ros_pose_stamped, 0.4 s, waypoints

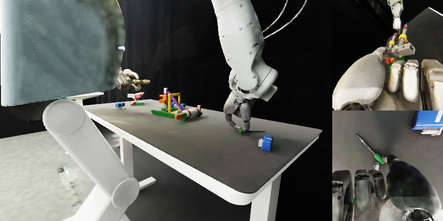R 457 -402 15, 39 -22 -90, -49 -87 0, 23, tips -36 -80 201, -32 -106 199, -18 -75 101, 2 -78 93, 20 -85 82. L 346 120 174, 10 -99 6, -2 -6 -100, 21, tips -45 85 194, -44 114 195, -21 77 100, 0 79 94, 18 86 83. Camera -139 -683 200, 63 75 -19, 77 -64 0
right_pose: {position: {x: 0.4568, y: -0.4020, z: 0.0154}, orientation: {x: 0.942, y: -0.247, z: 0.220, w: 0.058}}
right_gripper: {position: 0.0230}
right_thumb: {thumb_x: -0.0360, thumb_y: -0.0797, thumb_z: 0.2008}
right_index: {index_x: -0.0316, index_y: -0.1065, index_z: 0.1994}
right_middle: {middle_x: -0.0175, middle_y: -0.0754, middle_z: 0.1015}
right_ring: {ring_x: 0.0022, ring_y: -0.0776, ring_z: 0.0934}
right_little: {little_x: 0.0200, little_y: -0.0848, little_z: 0.0817}
left_pose: {position: {x: 0.3455, y: 0.1197, z: 0.1743}, orientation: {x: -0.044, y: 0.686, z: -0.726, w: 0.026}}
left_gripper: {position: 0.0213}
left_thumb: {thumb_x: -0.0446, thumb_y: 0.0846, thumb_z: 0.1942}
left_index: {index_x: -0.0436, index_y: 0.1135, index_z: 0.1946}
left_middle: {middle_x: -0.0206, middle_y: 0.0775, middle_z: 0.1000}
left_ring: {ring_x: -0.0004, ring_y: 0.0792, ring_z: 0.0939}
left_little: {little_x: 0.0179, little_y: 0.0860, little_z: 0.0827}

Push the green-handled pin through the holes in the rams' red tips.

right_pose: {position: {x: 0.4568, y: -0.4023, z: 0.0110}, orientation: {x: 0.942, y: -0.248, z: 0.219, w: 0.058}}
right_gripper: {position: 0.0240}
right_thumb: {thumb_x: -0.0358, thumb_y: -0.0803, thumb_z: 0.2005}
right_index: {index_x: -0.0314, index_y: -0.1060, index_z: 0.1992}
right_ring: {ring_x: 0.0023, ring_y: -0.0775, ring_z: 0.0935}
left_pose: {position: {x: 0.3455, y: 0.1197, z: 0.1744}, orientation: {x: -0.043, y: 0.686, z: -0.726, w: 0.026}}
left_gripper: {position: 0.0000}
